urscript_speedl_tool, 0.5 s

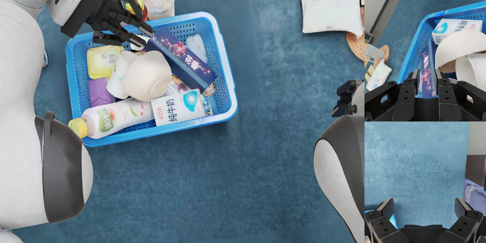R 261 712 186, -1 100 0, 7 0 -100, 85. L -84 846 448, 77 59 -24, -63 62 -48, 22. Camera 1031, 0 96 29, 100 0 0

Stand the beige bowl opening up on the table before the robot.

speedl(in_tool([0.000, 0.000, 0.000, 0.00, 0.00, 0.00]), a=5) # right
rq_move(0) # right
speedl(in_tool([-0.003, 0.012, 0.003, 0.00, 0.00, 0.00]), a=5) # left
rq_move(190) # left
